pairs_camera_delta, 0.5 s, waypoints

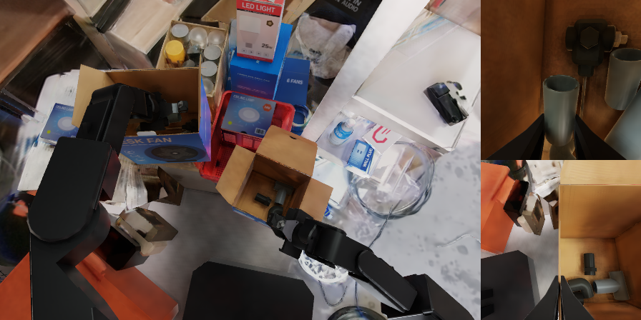R 77 161 650, -62 -8 78, 42 -88 24, 2. L -224 -123 768, 15 3 99, 12 99 -5, 27. Camera 976, 0 -28 -96

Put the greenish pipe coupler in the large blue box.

R: position x=+0 y=+0 z=+0 rotation rx=+0.1 ry=+0.0 rz=+0.0 grip=-2 | L: position x=+2 y=+3 z=+4 rotation rx=-0.5 ry=+0.9 rz=+1.9 grip=-27
